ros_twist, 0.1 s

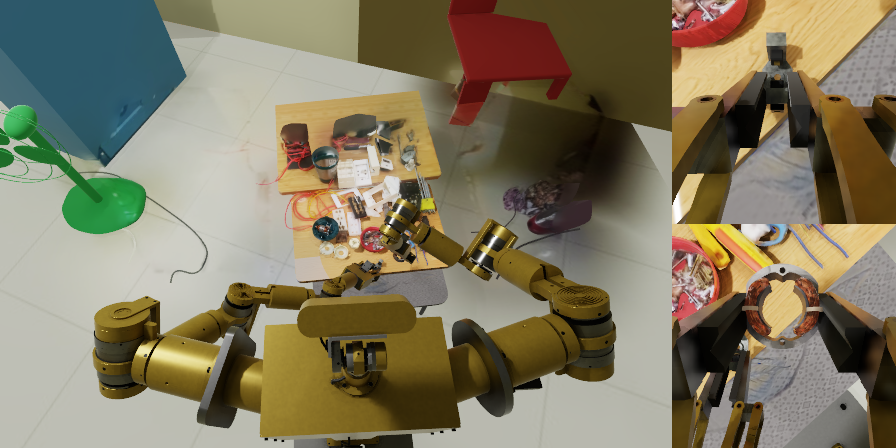R 436 -204 129, 26 -22 -94, -64 -77 0, 46. L 429 -117 25, 47 -42 -77, -67 -74 -1, 14. Camera -156 23 1404, 50 0 -87, -4 -100 -2

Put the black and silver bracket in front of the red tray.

right_twist: {linear: {x: 0.000, y: 0.000, z: 0.000}, angular: {x: 0.00, y: 0.00, z: 0.00}}
right_gripper: {position: 0.036}
left_twist: {linear: {x: 0.000, y: 0.000, z: 0.000}, angular: {x: 0.00, y: 0.00, z: 0.00}}
left_gripper: {position: 0.010}
